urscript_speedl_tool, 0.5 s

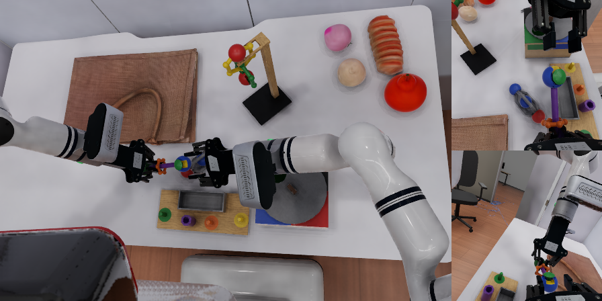R -206 637 151, -91 41 6, -11 -37 92, 37. L -317 704 167, 42 90 -3, -6 -1 -100, 9. Camera 831, -21 94 26, 98 22 0

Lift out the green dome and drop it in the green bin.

speedl(in_tool([-0.001, 0.001, 0.055, 0.00, 0.01, 0.07]), a=5) # right
rq_move(75) # right
speedl(in_tool([0.000, 0.000, 0.000, 0.00, 0.00, 0.00]), a=5) # left
rq_move(255) # left
